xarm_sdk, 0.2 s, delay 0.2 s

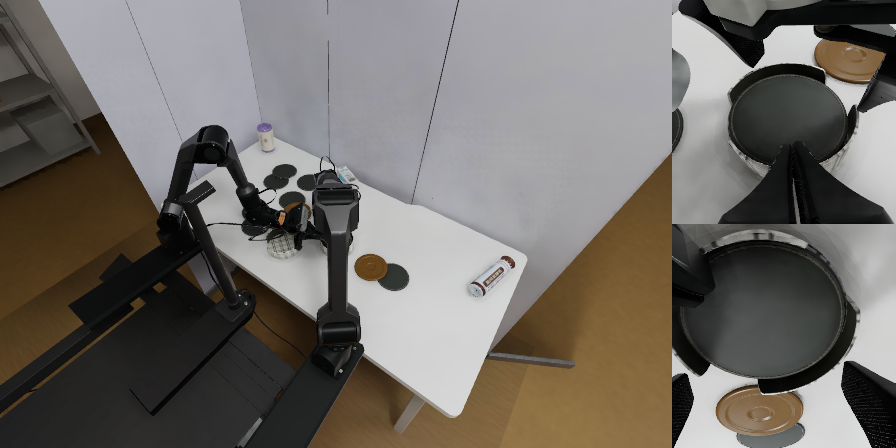R 312 -99 58, 0 -28 -96, 100 2 -1, 99. L 279 -31 48, 49 -71 -50, -82 -57 0, 0. Camera -265 -489 890, 54 39 -74, 59 -81 0
right.set_servo_cartesian([312.1, -99.4, 57.6, -179.7, 16.0, 91.0])
right.set_gripper_position(839)
left.set_servo_cartesian([278.9, -30.7, 47.9, 179.5, -60.1, -54.7])
left.set_gripper_position(0)

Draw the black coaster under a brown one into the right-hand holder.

right.set_servo_cartesian([311.7, -143.8, 78.8, -179.4, 10.3, 91.1])
right.set_gripper_position(850)
left.set_servo_cartesian([278.9, -30.9, 47.8, 179.5, -60.3, -54.7])
